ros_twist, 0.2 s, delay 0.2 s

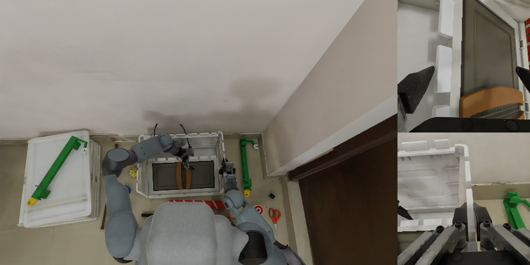R 417 -196 283, 85 5 -53, 6 -100 0, 9. L 427 -16 129, -23 -58 -78, -94 -6 32, 101. Camera 65 -25 1568, 37 -1 -93, 0 -100 2

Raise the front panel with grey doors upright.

right_twist: {linear: {x: 0.000, y: 0.000, z: 0.000}, angular: {x: 0.00, y: 0.00, z: 0.00}}
right_gripper: {position: 0.000}
left_twist: {linear: {x: -0.111, y: -0.006, z: 0.175}, angular: {x: 0.01, y: 0.31, z: 0.03}}
left_gripper: {position: 0.095}
